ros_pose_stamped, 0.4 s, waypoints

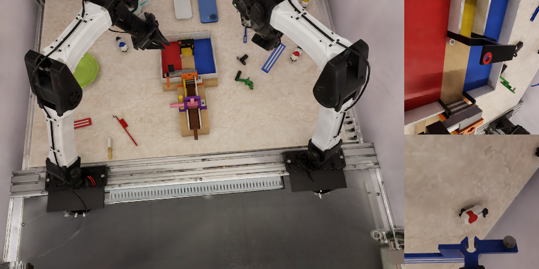R 378 -283 169, 32 -45 -83, 62 -56 54, 9. L 392 74 149, -6 -63 -77, 32 -75 58, 18. Camera -143 -11 912, 28 -2 -96, -8 -100 0
right_pose: {position: {x: 0.3779, y: -0.2831, z: 0.1694}, orientation: {x: 0.881, y: 0.374, z: 0.062, w: 0.282}}
right_gripper: {position: 0.0095}
left_pose: {position: {x: 0.3924, y: 0.0736, z: 0.1485}, orientation: {x: 0.931, y: 0.145, z: -0.081, w: 0.326}}
left_gripper: {position: 0.0178}

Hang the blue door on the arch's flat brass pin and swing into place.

right_pose: {position: {x: 0.3879, y: -0.2088, z: 0.1925}, orientation: {x: 0.897, y: 0.288, z: 0.220, w: 0.255}}
right_gripper: {position: 0.0000}
left_pose: {position: {x: 0.4143, y: 0.0846, z: 0.1599}, orientation: {x: 0.887, y: 0.117, z: -0.092, w: 0.436}}
left_gripper: {position: 0.0181}
